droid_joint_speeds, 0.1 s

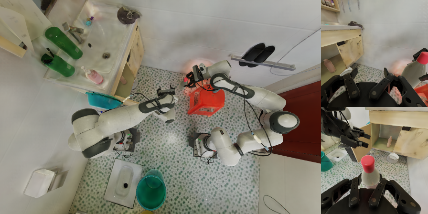R joints 111 -65 -90 -126 -24 133 -70, 506 -160 690, -12 74 -66, 99 16 1, 59. L joints -83 5 23 -131 87 122 -132, 457 11 719, 92 14 -37, 15 -99 1, 89. Camera 72 -1 1550, 23 5 -97, 7 -100 -3

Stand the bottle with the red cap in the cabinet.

[0.44, 0.01, -0.05, 0.31, 0.07, -0.06, 0.06, 0.79, 0.00, 0.00, 0.00, 0.00, 0.00, 0.00, 0.00, 0.00]
